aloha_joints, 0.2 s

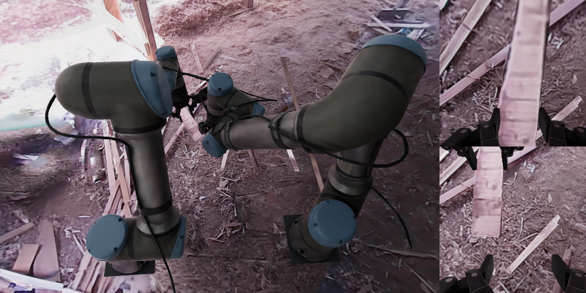R joints -39 -105 -122 -35 88 21, 441 2 231, 16 8 -98, 50 -87 0, 76. L joints -91 -122 -99 -63 83 -28, 551 127 173, -22 -12 -97, 47 -88 1, 53. Camera -156 0 1114, 50 -1 -87, -6 -100 -2
[-1.594, -2.132, -1.731, -1.098, 1.443, -0.495, 0.60, -0.687, -1.826, -2.129, -0.608, 1.527, 0.359, 0.87]

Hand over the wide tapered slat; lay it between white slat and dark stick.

[-1.701, -2.125, -1.719, -1.109, 1.404, -0.630, 0.14, -0.687, -1.826, -2.129, -0.608, 1.527, 0.359, 0.87]
